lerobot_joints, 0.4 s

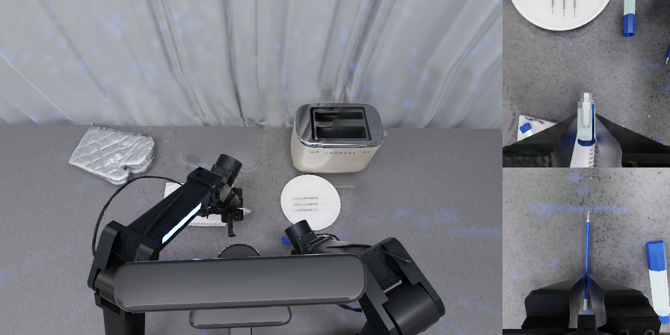R joints 23 102 34 -16 -6 127, 211 -140 13, 1 12 -99, 97 -23 -2, 5. L joints -29 120 85 -43 11 -119, 366 8 104, 5 -28 -96, -100 0 -6, 18. Camera 70 -19 929, 47 -1 -89, -6 -100 -2
{"right_j1.pos": 23.1, "right_j2.pos": 101.7, "right_j3.pos": 33.6, "right_j4.pos": -16.3, "right_j5.pos": -5.5, "right_j6.pos": 126.6, "right_grip.pos": 6, "left_j1.pos": -28.8, "left_j2.pos": 120.0, "left_j3.pos": 85.3, "left_j4.pos": -42.9, "left_j5.pos": 11.5, "left_j6.pos": -119.1, "left_grip.pos": 22}

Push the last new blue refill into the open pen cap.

{"right_j1.pos": 23.2, "right_j2.pos": 98.8, "right_j3.pos": 34.0, "right_j4.pos": -18.4, "right_j5.pos": -4.7, "right_j6.pos": 126.7, "right_grip.pos": 0, "left_j1.pos": -28.8, "left_j2.pos": 120.0, "left_j3.pos": 85.3, "left_j4.pos": -42.9, "left_j5.pos": 11.5, "left_j6.pos": -119.1, "left_grip.pos": 0}
